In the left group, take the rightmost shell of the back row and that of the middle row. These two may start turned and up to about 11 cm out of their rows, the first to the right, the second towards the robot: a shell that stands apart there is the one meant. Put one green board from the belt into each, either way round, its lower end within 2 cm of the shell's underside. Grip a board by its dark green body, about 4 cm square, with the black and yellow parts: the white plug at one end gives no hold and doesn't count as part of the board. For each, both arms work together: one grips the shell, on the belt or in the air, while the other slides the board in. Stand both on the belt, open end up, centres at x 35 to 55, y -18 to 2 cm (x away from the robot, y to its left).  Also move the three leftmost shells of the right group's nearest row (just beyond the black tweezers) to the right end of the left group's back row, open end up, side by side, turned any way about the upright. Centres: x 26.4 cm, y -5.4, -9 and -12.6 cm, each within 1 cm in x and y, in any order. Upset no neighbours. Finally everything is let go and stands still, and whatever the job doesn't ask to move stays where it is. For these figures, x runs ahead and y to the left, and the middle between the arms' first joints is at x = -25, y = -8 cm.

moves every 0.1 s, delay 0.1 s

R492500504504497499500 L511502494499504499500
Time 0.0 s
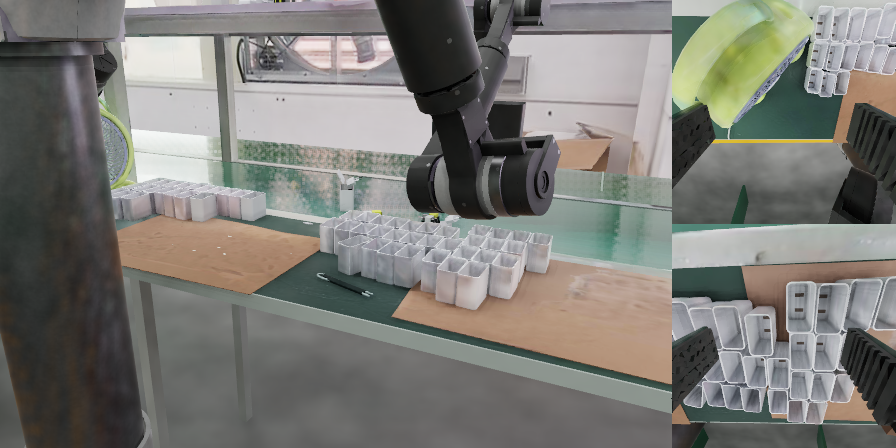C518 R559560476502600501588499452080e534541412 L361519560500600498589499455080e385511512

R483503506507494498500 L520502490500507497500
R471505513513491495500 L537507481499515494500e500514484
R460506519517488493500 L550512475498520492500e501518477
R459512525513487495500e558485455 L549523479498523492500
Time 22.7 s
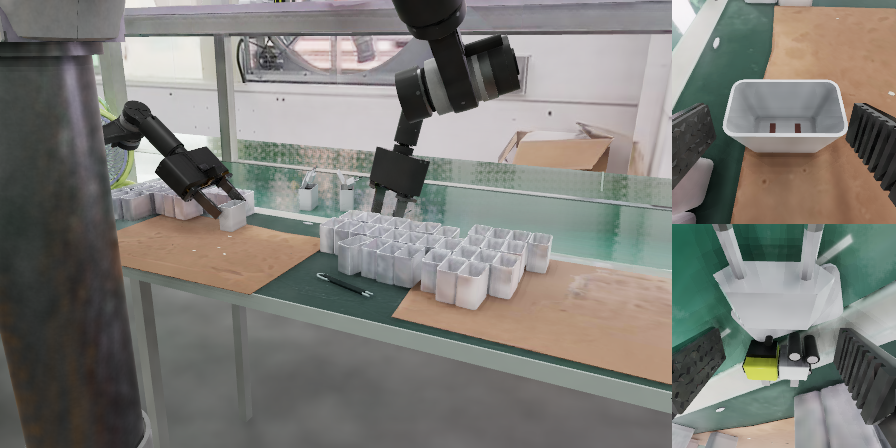C518 R526590521477597489546501411071e532515444 L446582518570564468458501409079e340554478

L500504500
R500500500500500500460 L500501500500500501466
R500500500500500500460 L500500500500500501466
R500500500500500500474 L500500500500500500483
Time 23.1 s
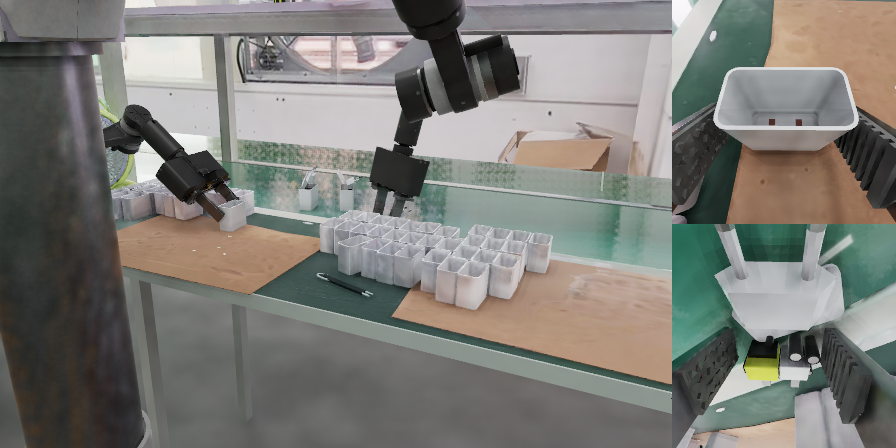C518 R526590521477597489546501411054e532515444 L446584518570564468458500409063e340554478

R501500500500500500487 L500500499500500500491
R500500500500500500487 L500500499500500500491
R500500500500500500487 L500500500500500500491
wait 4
R500497500 L500496500
R500494499 L500492500
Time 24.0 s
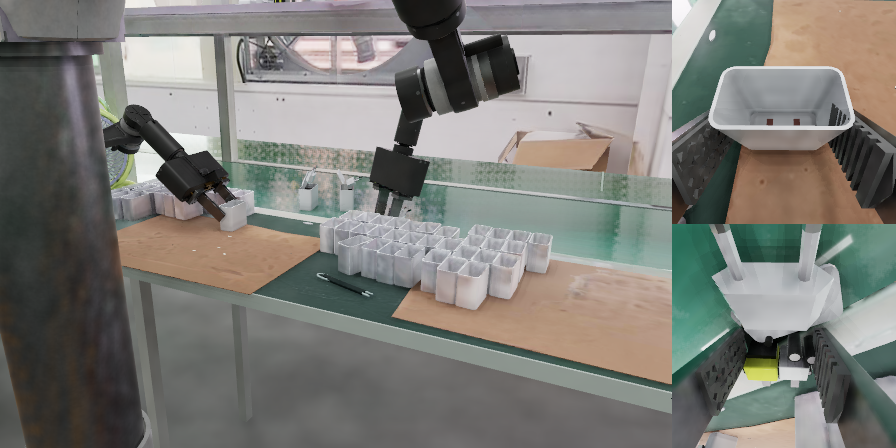C518 R526590521477597489546501411042e533515444 L446584518569564468458500409056e340554478

R498489499502497501490 L505487504
R496486499504494503490 L511484508
R494485499509485508490 L522485515
R492486498513478512490 L530488519
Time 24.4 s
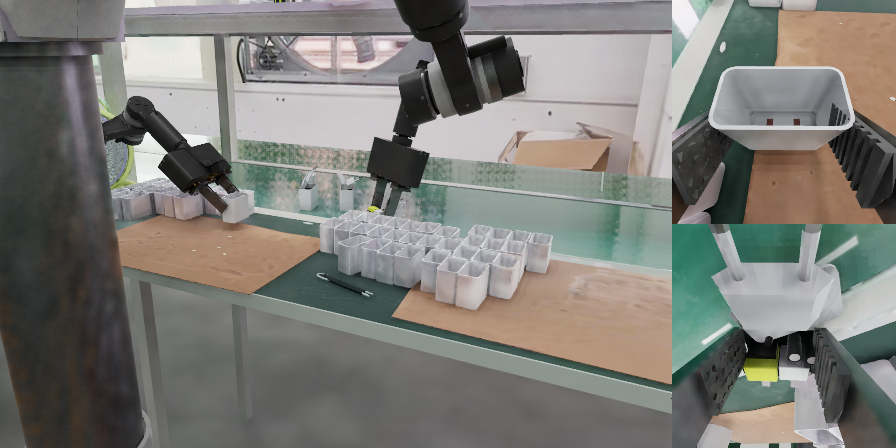C518 R523585522473596492553508416042e534517442 L448580521569565468458500409056e343553481

R492487497516476513490 L533488521
R490487498519475513490 L534487521
R485488499520476512490 L526490516
R481489500521476511490 L518492511
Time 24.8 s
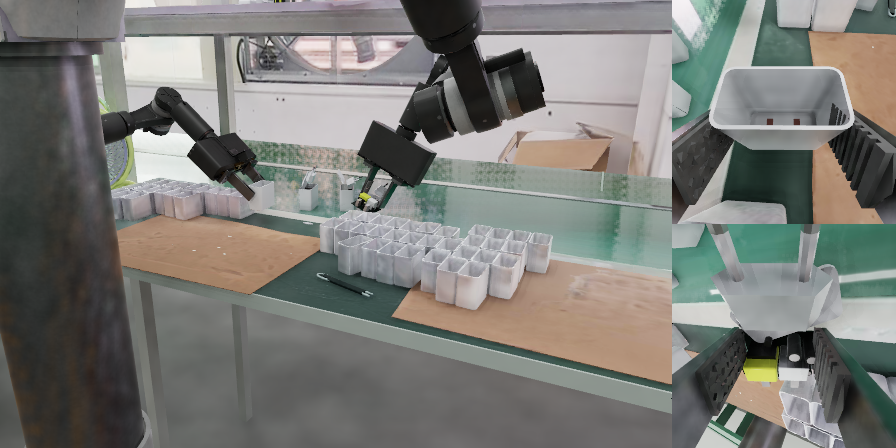C518 R519579521458591501575535443042e538521435 L460576528569565468458500409056e353548490

R477488501522477510490 L509496506
R474488501523479510490 L502498502
R473488502525480510490e490519484
R473489502526480509490
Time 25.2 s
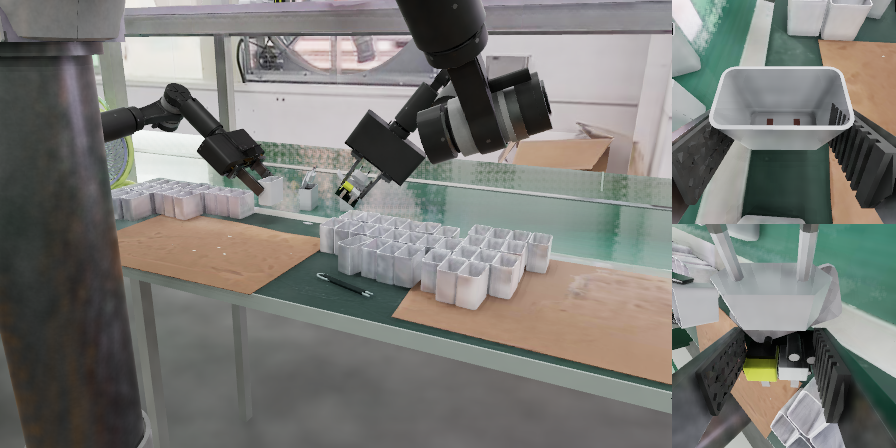C518 R508572523441580513579560490042e539527429 L464574531569565468458500409055e356545493

R472489502528482508490
R472488502528483507490
R472488501529484505490 Le496500506
R472488503530486505490 Le495500506
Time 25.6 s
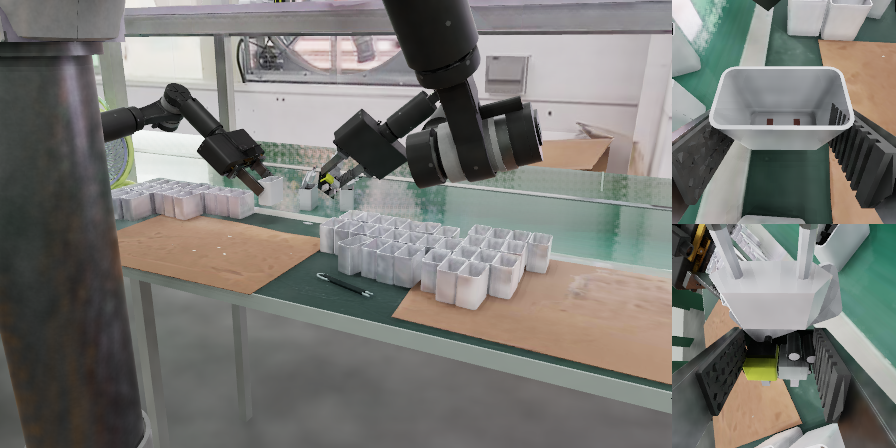C518 R496566524426562527566559546042e534535422 L465574530569564467458500409055e356545493

R471488502531487504490
R471488502531488504490
R471488502531490503490
R472487503532492503490
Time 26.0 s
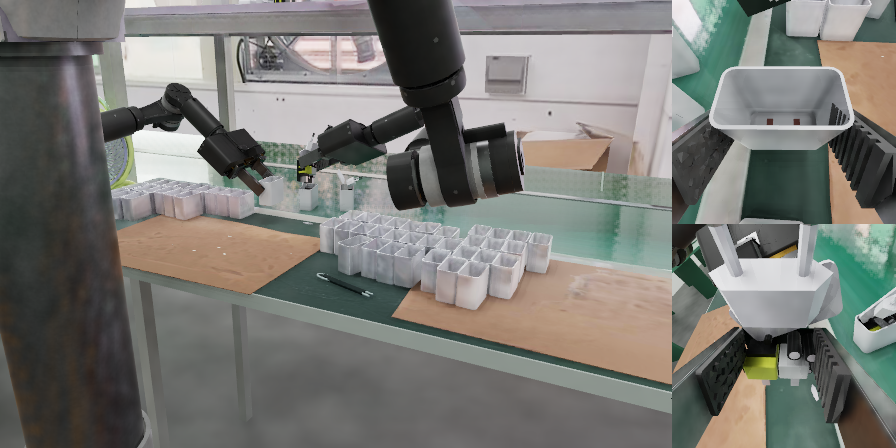C518 R483559526417542536550529581042e526541417 L465574530569565468457500410055e355545494

R473490503525494502490
R474494505517497501490e474508499
R480497505509499501490e480504502
R486498505 Le496500505
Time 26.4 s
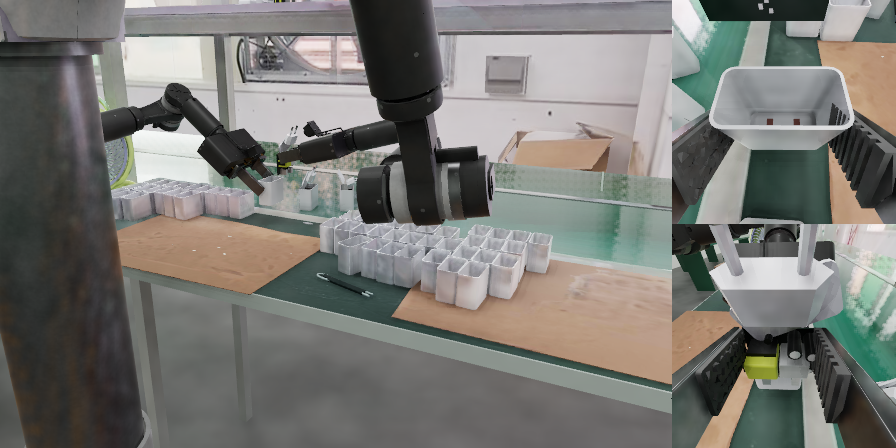C518 R473556528413527542543500590042e518545415 L465574530569565468457500410055e355545494

R493500502 Le496500505
hold
hold
hold
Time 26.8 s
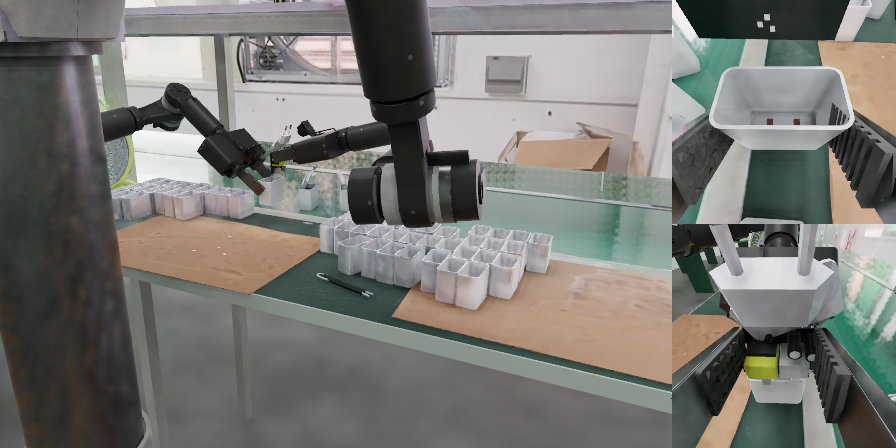C518 R471555529413526542543499590042e515546415 L465574530569565468457500410055e354545495

hold
R498501500
R495501501
R491502502499499499490
R488504503
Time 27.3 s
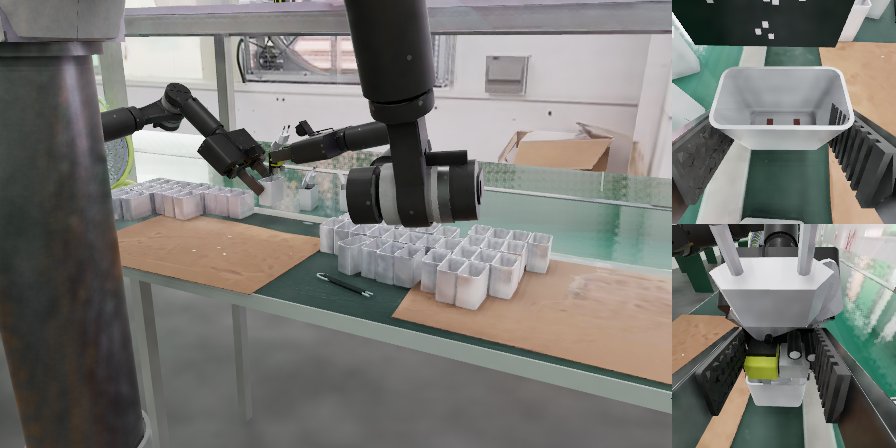C518 R469556529413527542543499590042e514546415 L465574530569565468457500410055e354545495

R489505503
R490506502
R494508501
R498510500
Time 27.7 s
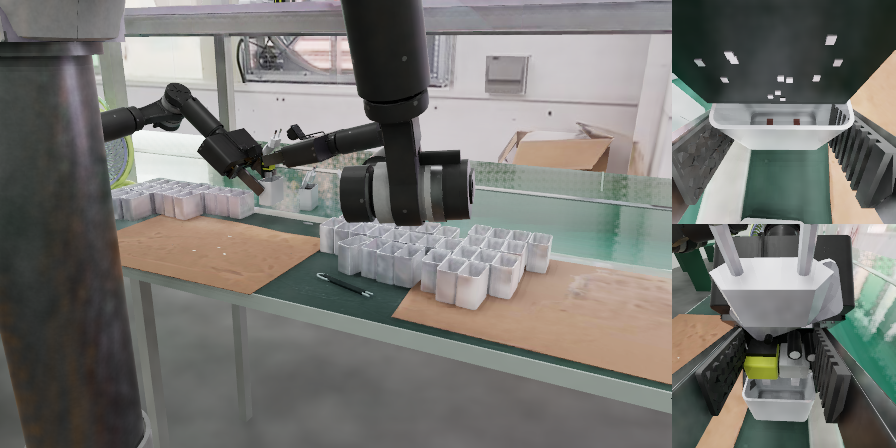C518 R465558530413527541543499590042e512545416 L465574530569565468457500410055e354545495

R500511500
R500511500
R500510500
R500509500
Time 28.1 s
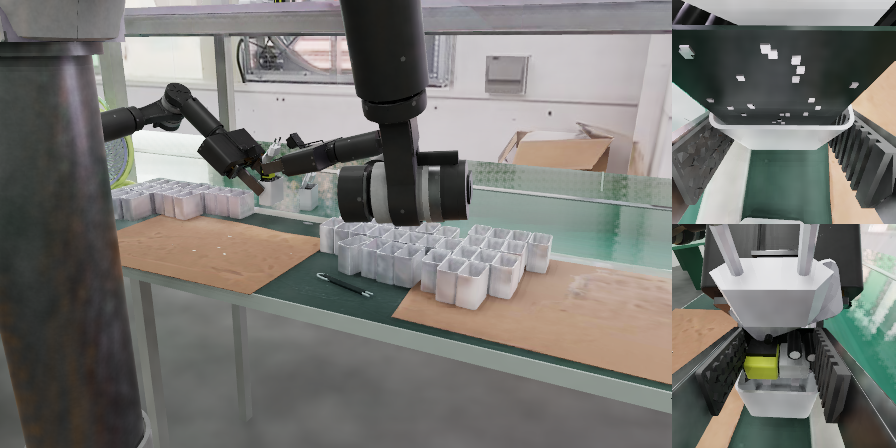C518 R465563531413528541543499590042e512546416 L465574530569565468457500410055e354545495

R500505500
R500502500
R500501500500499500525
R500500500500500500525
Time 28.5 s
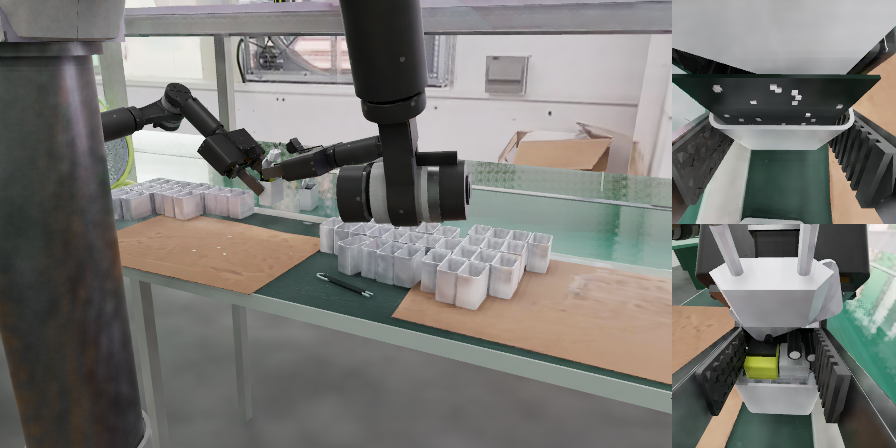C518 R465565530413528541542500591047e511546416 L465574530569565468457500410055e354545495

R500500500500500500513
hold
hold
hold
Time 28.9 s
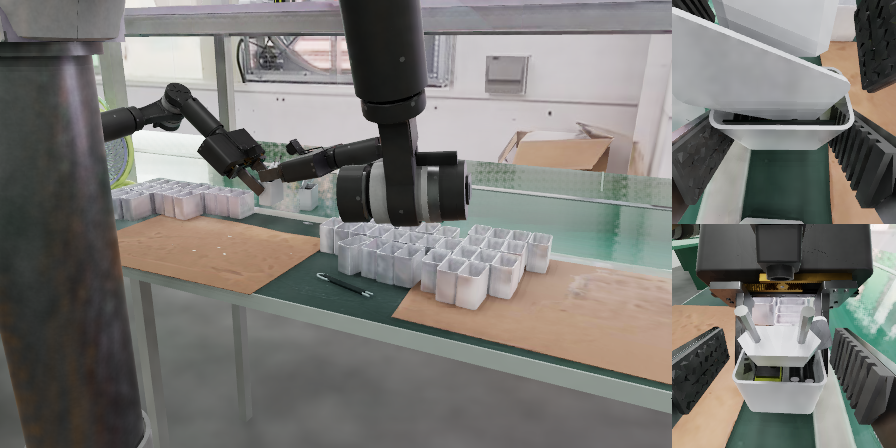C518 R465565530413528541542500591066e511546416 L465574530569565468457500410055e354545495

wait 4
R505499497500500499509
R510497495499500499509
R523495490498501498505 L501501508500499500490
R533494485498501497500 L502503515500498500490
R530498479489503496496 L504505529500495500490
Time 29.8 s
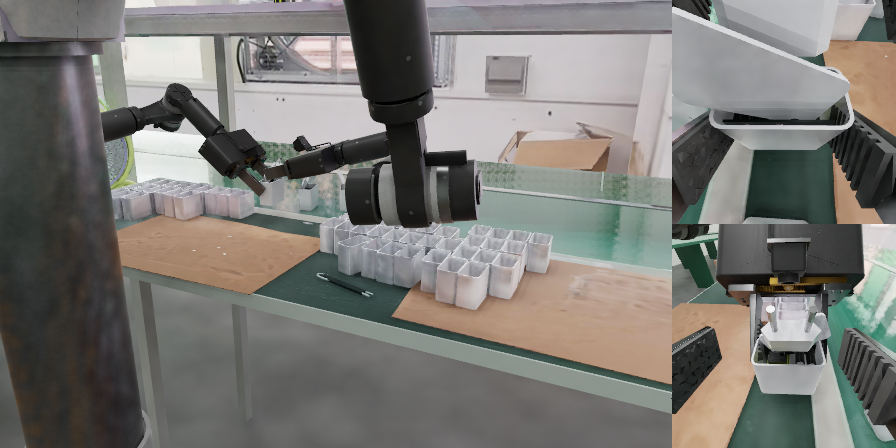C518 R469563528413529540542500591076e514546415 L465574531569565468458500409055e354545496

R525501475480507495500 L505507540500492500490
R519503473475510494491 L505508543500492500490
R516505471471512493492 L505508543500493500490
R514505470472514493490 L506509537500495500490
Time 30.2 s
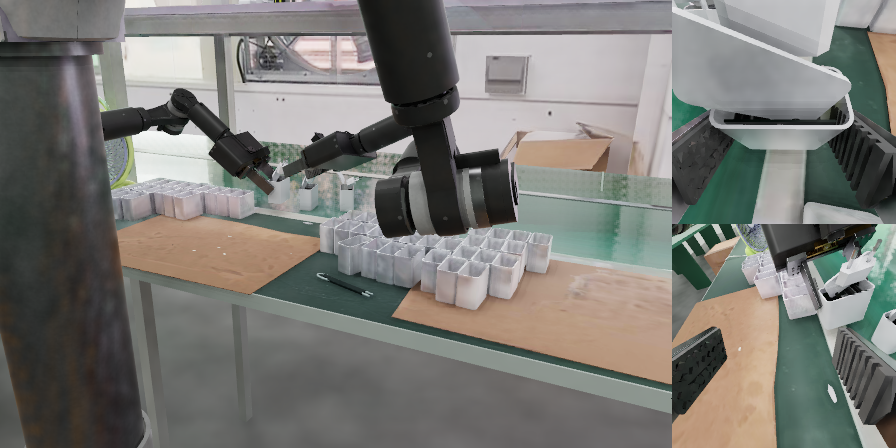C518 R480563517421548538554527579068e524547407 L468578548572565476468499405055e357541503

R514504471473516492491e507501490 L507511530500496500490
R514505471474517492489e503501492 L508511521
R513503472475519492491 L508511514
R514503471476521491489 L505508508
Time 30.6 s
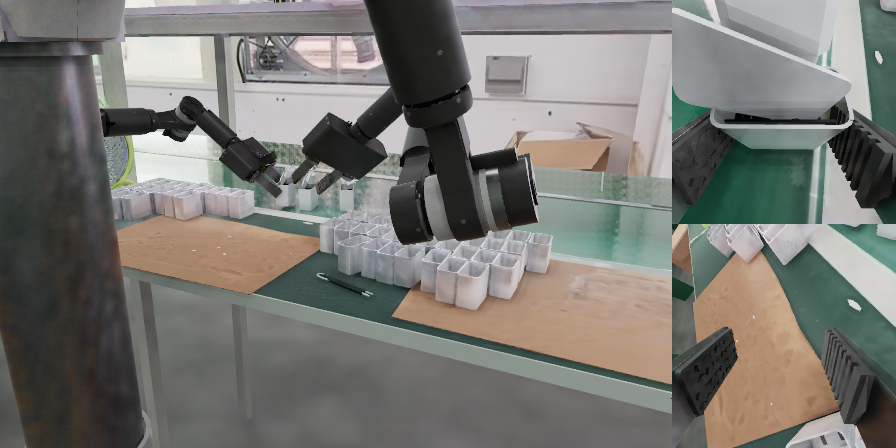C518 R486566504437571530575548544054e528547403 L470584560573565480473500404055e360536510

R514502472478521491491 L501505504
R513503472480522490490 L501503501500501500514
R513503473481524489492 L500502500500500500508
R512502472482525489490 L500501500500500500517
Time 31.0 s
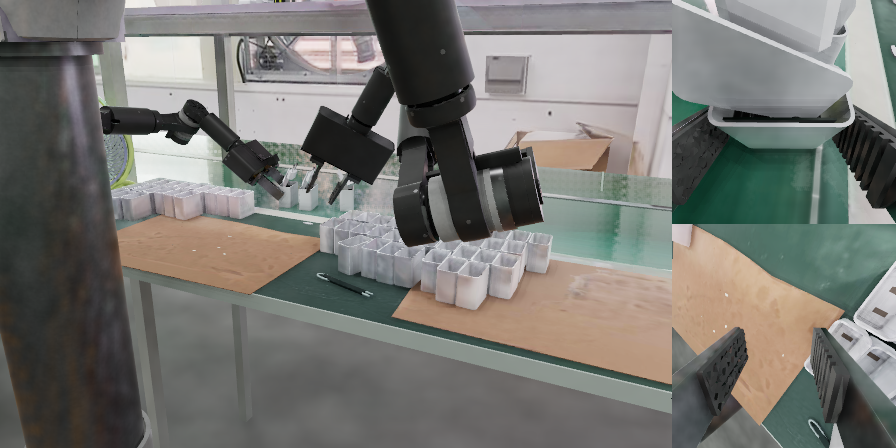C518 R493568491458588521590544497040e528547402 L471585562573565479473500404064e361534512

R511502471484525489491 L500499500500500500515
R510501469487525488492 L495495501500500500505
R510500466488524488494e555476497 L489491502
R511500465489523487493 L484486504
